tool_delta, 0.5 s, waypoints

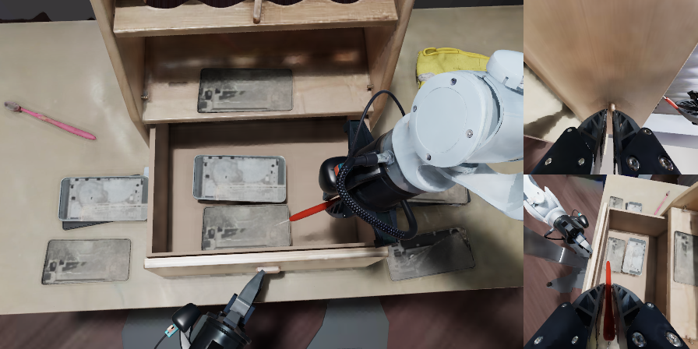R 103 574 141, -36 93 -9, -21 1 98, 10. L 12 745 57, 52 13 84, 7 -99 11, 9. Camera 835, 1 96 30, 100 -2 0

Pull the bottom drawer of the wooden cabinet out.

R500500500500500500490 L486501485499499499491
